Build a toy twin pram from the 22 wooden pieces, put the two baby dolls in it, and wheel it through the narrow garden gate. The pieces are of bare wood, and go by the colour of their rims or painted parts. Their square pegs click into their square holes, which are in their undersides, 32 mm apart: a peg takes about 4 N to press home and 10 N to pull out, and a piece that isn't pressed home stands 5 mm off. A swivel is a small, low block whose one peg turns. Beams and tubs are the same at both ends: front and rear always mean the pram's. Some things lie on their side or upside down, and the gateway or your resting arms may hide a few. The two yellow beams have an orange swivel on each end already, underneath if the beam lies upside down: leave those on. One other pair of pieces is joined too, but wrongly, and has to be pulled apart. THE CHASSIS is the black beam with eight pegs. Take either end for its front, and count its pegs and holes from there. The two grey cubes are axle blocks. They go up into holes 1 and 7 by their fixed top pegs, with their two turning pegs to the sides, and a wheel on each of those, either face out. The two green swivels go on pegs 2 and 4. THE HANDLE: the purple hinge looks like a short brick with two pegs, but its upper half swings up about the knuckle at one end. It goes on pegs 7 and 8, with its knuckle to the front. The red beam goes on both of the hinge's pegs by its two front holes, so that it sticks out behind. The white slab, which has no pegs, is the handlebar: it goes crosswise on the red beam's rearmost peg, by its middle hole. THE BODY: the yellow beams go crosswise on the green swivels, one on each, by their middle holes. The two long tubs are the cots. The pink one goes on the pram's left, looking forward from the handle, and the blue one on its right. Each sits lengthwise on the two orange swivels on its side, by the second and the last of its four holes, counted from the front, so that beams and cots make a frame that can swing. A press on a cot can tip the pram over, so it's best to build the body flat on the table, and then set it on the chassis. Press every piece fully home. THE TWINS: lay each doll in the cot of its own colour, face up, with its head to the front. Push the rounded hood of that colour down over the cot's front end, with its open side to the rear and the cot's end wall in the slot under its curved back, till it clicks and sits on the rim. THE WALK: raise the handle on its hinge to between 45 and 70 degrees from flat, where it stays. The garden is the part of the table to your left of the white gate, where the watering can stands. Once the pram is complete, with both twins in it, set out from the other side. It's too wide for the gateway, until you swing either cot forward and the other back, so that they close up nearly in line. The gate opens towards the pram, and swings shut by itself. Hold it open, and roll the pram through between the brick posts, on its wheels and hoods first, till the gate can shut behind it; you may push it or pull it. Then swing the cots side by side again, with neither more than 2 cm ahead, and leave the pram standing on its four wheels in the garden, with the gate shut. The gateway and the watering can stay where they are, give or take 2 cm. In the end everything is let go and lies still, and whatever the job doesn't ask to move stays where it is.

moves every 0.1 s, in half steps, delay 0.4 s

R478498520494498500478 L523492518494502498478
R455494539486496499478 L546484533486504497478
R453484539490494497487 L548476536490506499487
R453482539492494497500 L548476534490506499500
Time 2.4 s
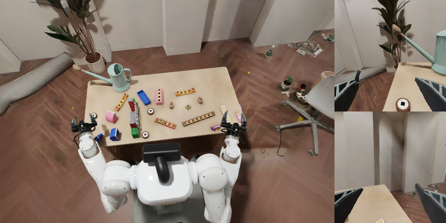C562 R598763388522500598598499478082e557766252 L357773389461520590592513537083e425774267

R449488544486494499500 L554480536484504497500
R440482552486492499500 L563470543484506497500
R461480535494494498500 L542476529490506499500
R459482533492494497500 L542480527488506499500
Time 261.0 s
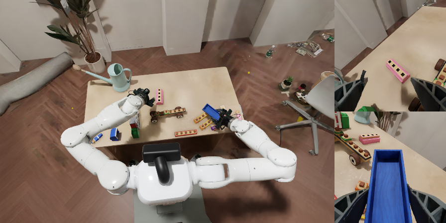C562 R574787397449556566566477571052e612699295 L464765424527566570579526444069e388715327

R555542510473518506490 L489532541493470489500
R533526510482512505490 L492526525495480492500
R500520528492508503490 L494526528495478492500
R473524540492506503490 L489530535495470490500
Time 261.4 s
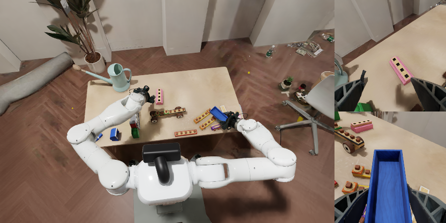C562 R587794395454565560574490567052e612701296 L462770431520568570589518458069e392718332

R476516532496504504490 L496524526497480492500
R487500517 L494522524496482494500
R500498504 L492524527497478492500
L494526526497480492500
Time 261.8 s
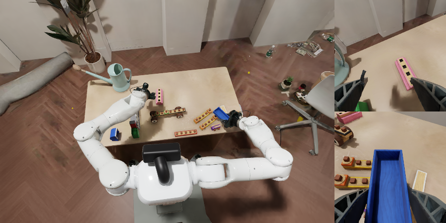C562 R589801399457571555579500562052e613708298 L460775438511570571596510475069e398722336

L495518516498488496500
L497514512498490496500
L497514512498488496500
L497514512498488496500
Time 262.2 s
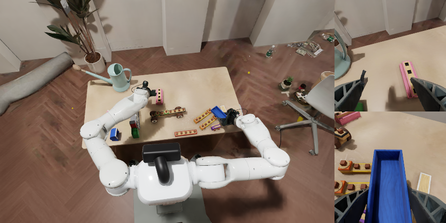C562 R587801401456571556579500561052e612712299 L459779443505570571599505488069e403725339

L499514510500490496500
L497514510500492496500
L497514510498492498500
L497510510498492498500
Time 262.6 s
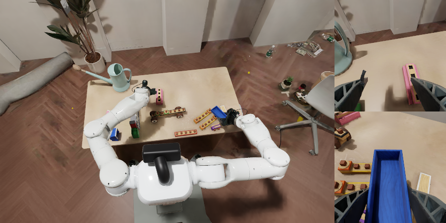C562 R588801401457571556579500561052e612712299 L458781446502571571600502495069e406727341

L502508504
L500506500
L500504498
L500504498
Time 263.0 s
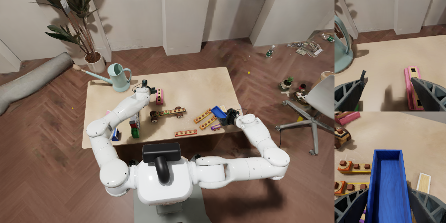C562 R588801401457571556579500561052e612712299 L457782448499570571600500501069e408728342

L500504498
hold
hold
hold
R496502506
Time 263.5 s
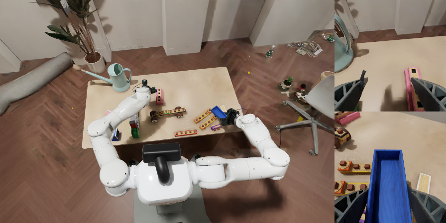C562 R588801401457571556579500561052e612712299 L457783448499571571600500501069e409728342

R493502510
R493504508
R495504508
R495504510
R495504510
R493504510
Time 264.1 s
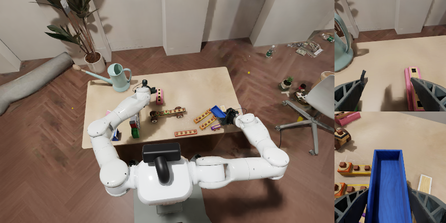C562 R586801402456570556579500561052e612714300 L457783448499571571600500501069e409728342

R493504510
R493504510
R495504510
R493504510
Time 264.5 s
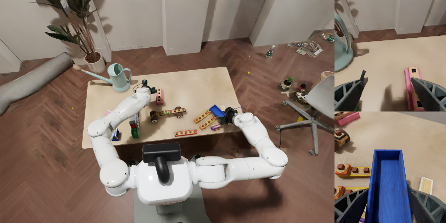C562 R585802404456570556579500561052e612716300 L457783448499571571600500501069e409728342

R495504508
R493504510
R493504510
R493502510
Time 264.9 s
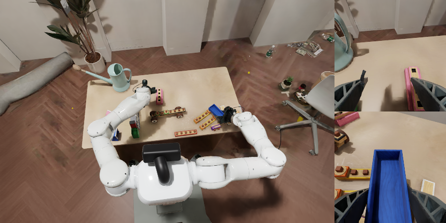C562 R583802406456570556579500561052e611718301 L457783448499571571600500501069e409728342

R495504510
R495506510
R493504508
R493504508
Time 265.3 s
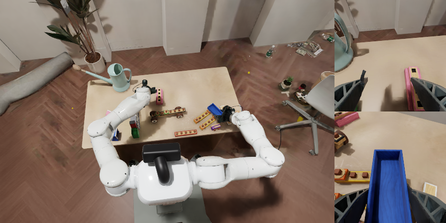C562 R582803408456570556579500561052e611720302 L457783448499571571600500501069e409728342

R493504510
R495504510
R495504510
R493504510
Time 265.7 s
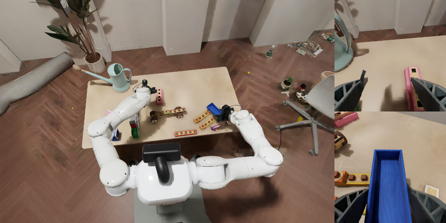C562 R581804409456570556579500561052e610722303 L457783448499571571600500501069e409728342

R493504508
R493504508500502498490
R493506510
R489504507
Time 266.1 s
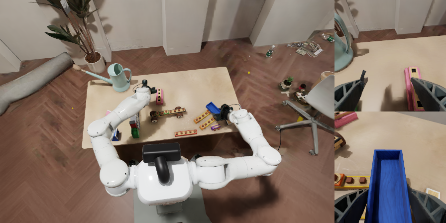C562 R580804411457570556579500561052e609724305 L457783448499571571600500501069e409728342

R489502509
R495504510
R493504508
R498504504
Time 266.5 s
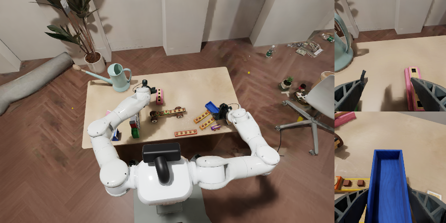C562 R578805413457571557580499561052e609726306 L457783448499571571600500501069e409728342

R500506500
R502506498
R500506498
R502508498
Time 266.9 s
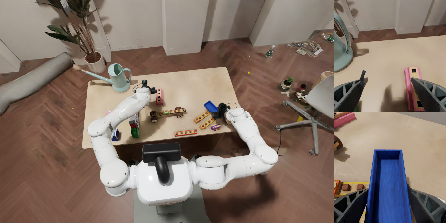C562 R576805415457570557580499560052e608727307 L457783448499571571600500501069e409728342

R502508496
R502508496
R500508496
R500508498
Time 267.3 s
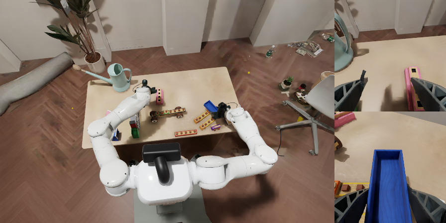C562 R577806415458571557580499560052e608728307 L457783448499571571600500501069e409728342

R500508498
R502506498
R502506498
R502508498
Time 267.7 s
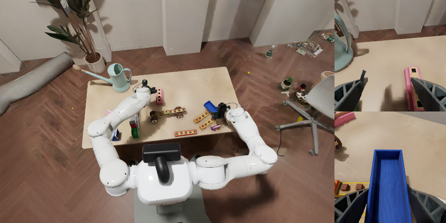C562 R576807415458570557580499560052e608728307 L457783448499571571600500501069e409728342

R500508496
R500508496
R500508496
R500508498
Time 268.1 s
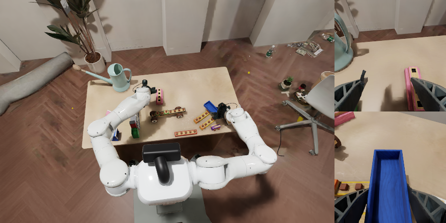C562 R577807415458571557580499560052e607728307 L457783448499571571600500501069e409728342

R500508496
R502508496
R502508494
R502508494
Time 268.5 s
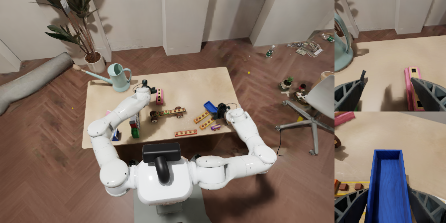C562 R577808416457570557580499560052e607729307 L457783448499571571600500501069e409728342

R502506494
R500500500500500500490
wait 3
R500498500
R500496500498500500490
R500490500
R500486500
R500486500
R498490502
R498492502
R498494502
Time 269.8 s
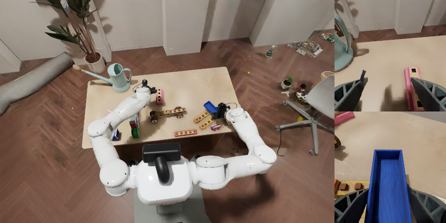C562 R577807415458571556580500560052e607729308 L457783448499571571600500501069e409728342

R500494504
R500494504
R500496502
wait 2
R502498498
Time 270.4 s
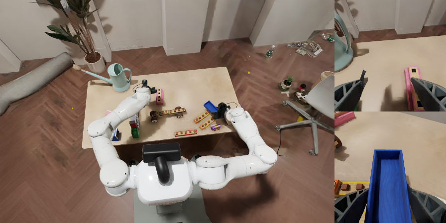C562 R577806415457571556580500560052e608728307 L457783448499571571600500501069e409728342

R502496494500498498490
R502500494
hold
R500506498
R500506500
R500508498
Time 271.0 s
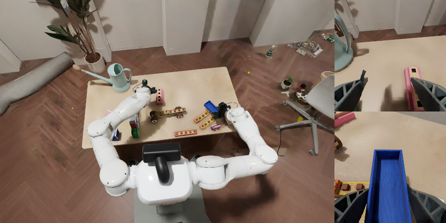C562 R577805415458571556579499561052e608727307 L457783448499571571600500501069e409728342

R500508498
R500506500
R500506500
R500506498
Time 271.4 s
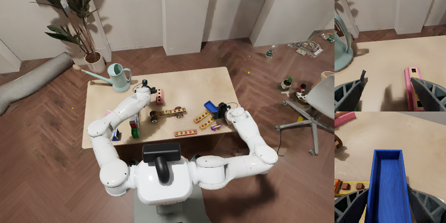C562 R577806415458571556579499561052e608727307 L457783448499571571600500501069e409728342

R500506498
R500508498
R500508500
R502508500
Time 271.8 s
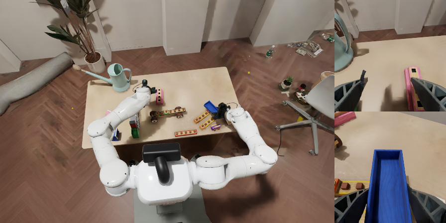C562 R577807415457571556579499561052e608728307 L457783448499571571600500501069e409728342

R500506500
R500506500
R500508498
R500508498
R500508496
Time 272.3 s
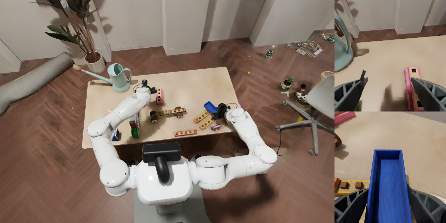C562 R577807415458571556579499561052e607728307 L457783448499571571600500501069e409728342

R500500500
hold
hold
hold
